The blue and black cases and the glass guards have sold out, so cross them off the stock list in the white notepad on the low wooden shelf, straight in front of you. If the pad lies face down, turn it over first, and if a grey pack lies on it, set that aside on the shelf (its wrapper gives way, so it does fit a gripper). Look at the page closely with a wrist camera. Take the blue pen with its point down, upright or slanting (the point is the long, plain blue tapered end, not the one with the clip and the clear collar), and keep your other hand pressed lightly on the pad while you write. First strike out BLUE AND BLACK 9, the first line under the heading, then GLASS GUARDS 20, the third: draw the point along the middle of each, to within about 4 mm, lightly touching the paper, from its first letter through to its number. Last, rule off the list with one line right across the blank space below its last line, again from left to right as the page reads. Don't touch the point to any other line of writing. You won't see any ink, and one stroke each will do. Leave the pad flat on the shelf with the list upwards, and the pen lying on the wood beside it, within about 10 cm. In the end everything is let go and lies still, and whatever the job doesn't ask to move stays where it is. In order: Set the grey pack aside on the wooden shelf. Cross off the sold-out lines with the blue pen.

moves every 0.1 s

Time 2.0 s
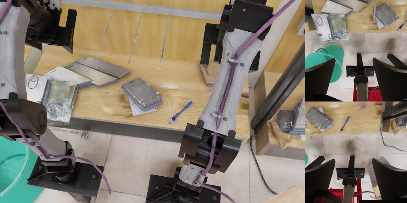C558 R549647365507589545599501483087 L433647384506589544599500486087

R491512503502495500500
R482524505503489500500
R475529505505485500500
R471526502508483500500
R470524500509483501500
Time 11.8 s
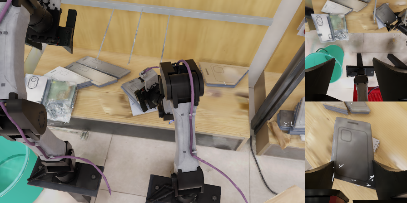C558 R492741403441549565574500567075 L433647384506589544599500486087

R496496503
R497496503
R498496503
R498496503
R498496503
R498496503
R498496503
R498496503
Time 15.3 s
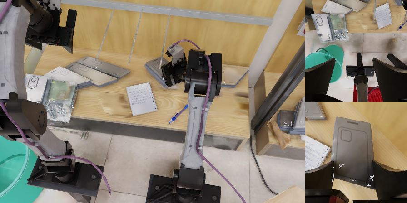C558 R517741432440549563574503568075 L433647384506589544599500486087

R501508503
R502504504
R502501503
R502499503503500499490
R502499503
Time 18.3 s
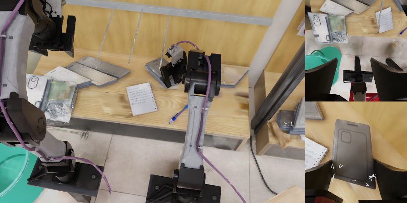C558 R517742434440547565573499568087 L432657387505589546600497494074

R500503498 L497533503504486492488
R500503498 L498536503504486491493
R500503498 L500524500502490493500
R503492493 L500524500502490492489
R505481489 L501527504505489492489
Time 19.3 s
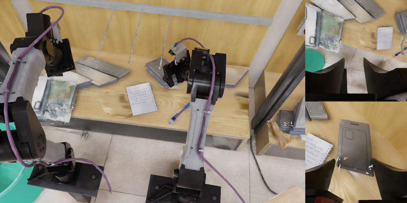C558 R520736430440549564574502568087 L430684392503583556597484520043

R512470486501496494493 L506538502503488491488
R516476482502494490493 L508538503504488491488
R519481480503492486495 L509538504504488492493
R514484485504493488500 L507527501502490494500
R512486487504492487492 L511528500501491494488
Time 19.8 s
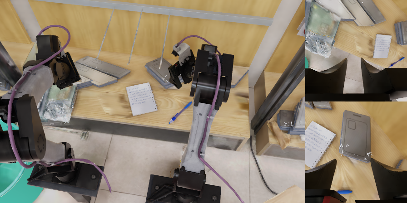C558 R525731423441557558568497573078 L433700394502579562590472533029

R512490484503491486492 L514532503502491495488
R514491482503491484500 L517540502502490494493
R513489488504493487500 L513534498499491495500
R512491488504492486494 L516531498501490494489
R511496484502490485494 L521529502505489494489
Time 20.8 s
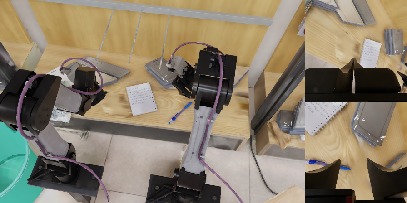C558 R532735409449577539544484588060 L454725396502565576576450541000

R504494491502486482494 L530523494507487491500
R501492494502486483500 L528519494507488492500
R498490496502485483494 L527518493507488491500
R498488498502485482494 L527517493508488490500
R499485501503486483500 L524516493508489491500
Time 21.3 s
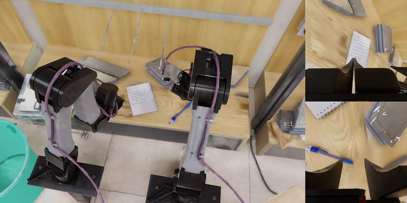C558 R532739404458586528525482595050 L470731394504554584565435539000

R500484501503485483495 L523517489508490490500
R502484500502485482495 L524516488509490489500
R503485501502486484500 L518516488507491491500
R503486500502485483500 L506510494504492495500
R503487498501483481500 L499501502503493497500
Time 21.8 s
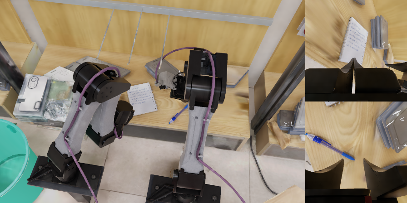C558 R533740400469593518505483598046 L479738389504547588555425537000

R503494495498482481500 L499496506503495498500
R503499494497483483500 L501496505503497499500
R505502495498486485500 L502497504502498499500
R504502497498490489500 L503497504
R503505493496490489500 L504497504
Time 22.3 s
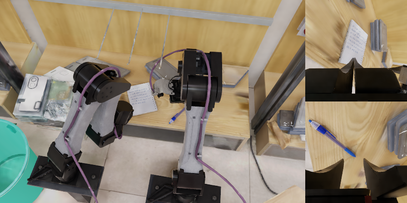C558 R534740398482598511486486598046 L478737390502546589553424538000

R503507491495489489500 L504497504
R502509490495489489500 L504497504
R502508490495490489500 L504497504
R502509490495489489500 L504497504
R503510490494488488500 L503498503
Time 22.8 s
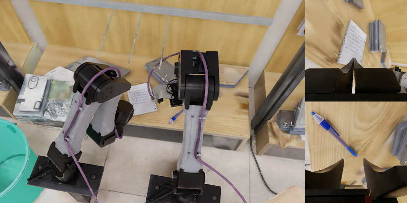C558 R535743397491599506474491596046 L478737390502545589552424538000

R503511489494487487500 L501499502
R503508490495489489500
R502505492496493492500
R501503492496496495500
R500504492496497496500
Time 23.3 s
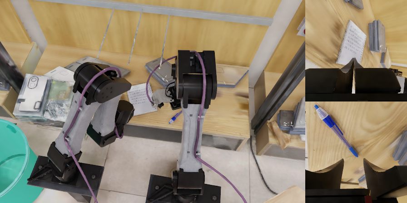C558 R536745396498600504465496594046 L479737390502545589552423537000

R499503493497497496500
R499503493497498497500
R499502493497498497500
R498502493497498497500
R498502493497498497500
R499502493497498497500
R498502493497498497500
R498502493497498497500
R498502493497498497500
R498502493497498497500
R498502493497498497500
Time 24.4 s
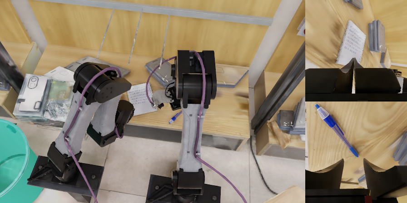C558 R536745396499600503464497593046 L479736391502545589552423537000

R499502493497498498500
R500502495
R501502496
R501502497
R500502497
R500502497
R500501497
R500501497
R500501497
R500501497
R500501497
R499504496
R498506495499501500500
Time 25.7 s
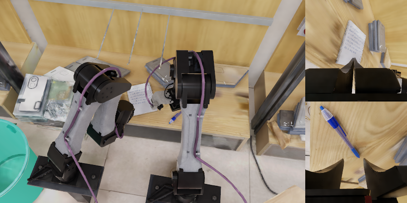C558 R536745395500600501463499593046 L479736391502545589552423537000

R497509494
R497510492
R498509493
R497509495
R496509496
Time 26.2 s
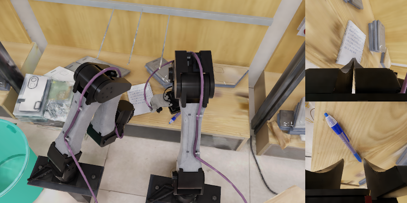C558 R534748393500600500462500592046 L479736391502545589552423537000

R496509496
R497509496
R498510497
R499508497
R499509496
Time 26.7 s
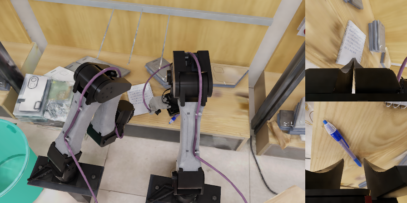C558 R533751392500600499462501592046 L479736391502545589552423537000

R500509497
R500507498
R500508497
R500509498
R500508498
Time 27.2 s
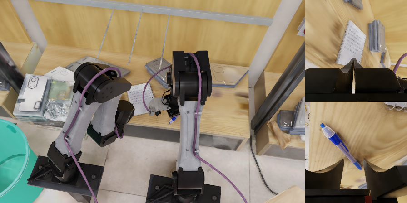C558 R533753392500600500462501592046 L479736391502545589552423537000

R500508497
R500509498
R500500500500500500500
R500500500
hold
hold
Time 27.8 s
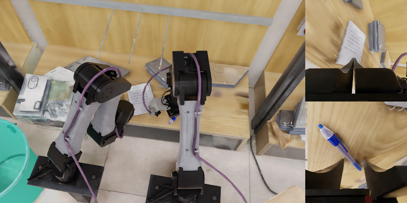C558 R533754393501600500462500592045 L479736391502545589552423537000

R500500502501500500460 L505508503496504494500
R500500502501500500460 L510516505493509488500
R500486503502500500475 L515519505490512484500
R500471505503500501492 L518519502489514482500
R499464508505500501492 L521513499491514483500
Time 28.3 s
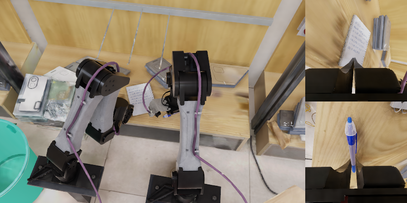C558 R533753391501600497462503592009 L479743393511551585548422540000

R494460514510505507492 L518506497494511487500
R489462514512509514492 L514501496496508491500
R481469509512511521492 L510497498498504493500
R475474508512511524492 L507496500499502494500
R472475511512512526492 L505496500499501495500
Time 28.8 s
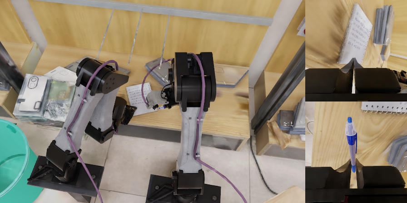C558 R527743394485599509468486594009 L483745392522554581545421541000

R468474512511512528492 L504497500499501495500
R462475513511510529492 L504496501499501495500
R457475513510509529492 L504496501499501495500
R467479508506507522492 L503496501500501496500
R467479507505507523492 L504496501500500496500
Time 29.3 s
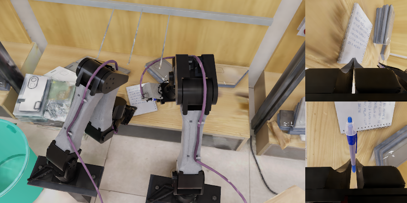C558 R516740398461589522484470594009 L483745392523554581545420541000

R463478510507507525492 L503497501500500496500
R458484508505508528492 L503497501500501496500
R456491503501507530492 L504497501500501496500
R456490501500507531492 L504497501499501496500
R457492499498506531492 L503496501499500496500
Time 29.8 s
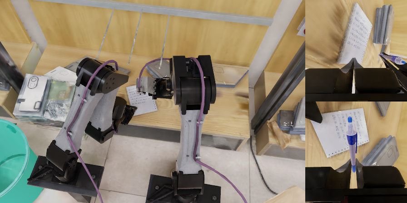C558 R503737405440570537502455589009 L483745392523554581545420541000

R457492497496504531492 L503496500500500496500
R457491499495504531492 L503496500500500496500
R455492501494503530492 L503497500499501496500
R457495498491503527492 L503497500499501496500
R464499495489502523492 L503497500499501496500
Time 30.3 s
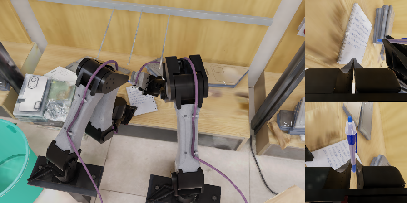C558 R488734411423545544521453586009 L483745392523554581545420541000

R470500494489502519492 L503497500499500496500
R475500495490502515492 L503496500500500496500
R478499496492502513492 L503496500500500496500
R481497498494501511492 L503497500499501496500
R485497499494501509492 L503497500499501496500
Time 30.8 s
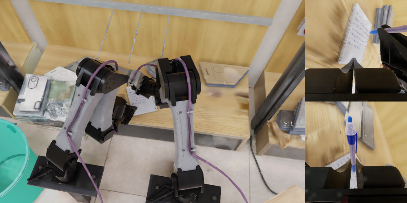C558 R479735410418536544530462587009 L483745392523554581545420541000

R487497500495501508492 L503497500499501496500
R487495503497501508492 L503497500499500496500
R488494504498501507492 L503497500500500496500
R488494505498501507492 L503496500500500496500
R490492507499501506492 L503497500499501496500
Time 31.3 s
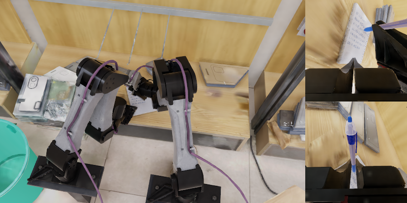C558 R476736409416533544534467588009 L483745392523554581544420541000

R493492507500501504492 L503497500499501496500
R496491507501500503492 L503497500499501496500
R497491507502500503492 L503497500499501496500
R497491507502500503492 L503497500500500496500
R497491507 L503497500500500497500
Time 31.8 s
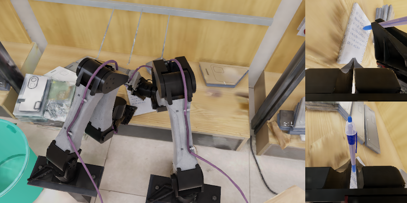C558 R475736410416532544534468588009 L483745392523554581544420541000

R497491507 L503497500499500497500
R497491507 L503497500499501496500
R497491507 L503497500499501496500
R497491507 L503496500500501496500
R498491507 L503496500500500496500
R498491507 L503497500499500497500
R498493505 L503497500499501497500
R498494504 L503497500499501496500
